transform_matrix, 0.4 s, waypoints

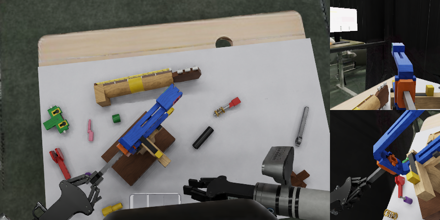R 129 -42 211, 22 87 -45, 41 -50 -76, 22. L 170 160 216, 62 -74 -27, -76 -65 1, 10. Camera 147 14 1018, 19 -2 -98, -11 -99 0
right matrix: 0.883 0.412 0.224 0.129 0.013 -0.498 0.867 -0.042 0.469 -0.763 -0.445 0.211; gripper: 0.022
left matrix: 0.177 -0.764 0.621 0.170 -0.201 -0.646 -0.737 0.160 0.963 0.006 -0.268 0.216; gripper: 0.010

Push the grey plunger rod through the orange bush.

right matrix: 0.884 0.410 0.224 0.129 0.012 -0.499 0.867 -0.043 0.468 -0.763 -0.446 0.211
left matrix: 0.179 -0.763 0.621 0.181 -0.198 -0.646 -0.737 0.146 0.964 0.009 -0.267 0.216; gripper: 0.000
